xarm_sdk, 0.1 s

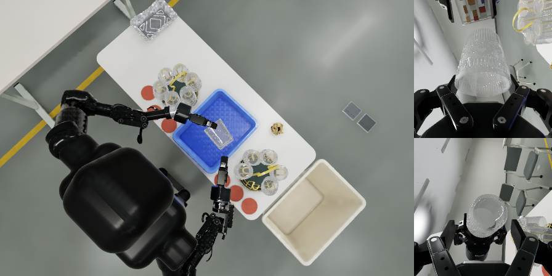R 307 -153 363, 77 63 9, 14 -3 -99, 78. L 365 -46 368, 41 -91 -4, 18 12 -98, 80. Camera 211 -150 1388, 9 9 -99, 72 -70 0
right.set_servo_cartesian([306.8, -152.8, 362.5, -84.9, -6.4, -51.6])
right.set_gripper_position(756)
left.set_servo_cartesian([365.5, -46.3, 367.8, -92.3, 12.5, -156.0])
left.set_gripper_position(782)

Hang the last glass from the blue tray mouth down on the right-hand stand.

right.set_servo_cartesian([306.1, -146.0, 372.7, -82.0, -3.4, -51.8])
right.set_gripper_position(754)
left.set_servo_cartesian([366.9, -46.0, 386.2, -88.4, 8.8, -153.2])
left.set_gripper_position(582)
